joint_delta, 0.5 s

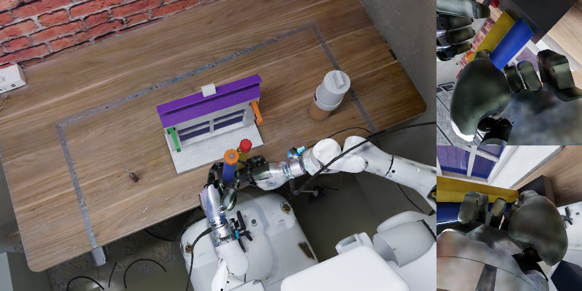R joints -65 -63 -17 -137 -116 41 -21, 359 -75 73, 48 10 -87, 19 -98 0, 7, tips 44 -152 234, 44 -167 235, 32 -140 150, 53 -143 142, 67 -149 120. L joints 92 16 28 -109 28 -11 40, 367 9 128, 60 -80 -4, 80 60 1, 38, tips -9 142 239, -8 193 238, 4 149 142, 22 153 132, 41 163 118. Camera 101 162 1357, 28 -12 -95, -39 -92 0

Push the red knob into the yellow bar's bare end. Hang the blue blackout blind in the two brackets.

R519513526452572558561493t500500500i500500500m500500500 L500500500500500500500462i500500500m500500500r500500500
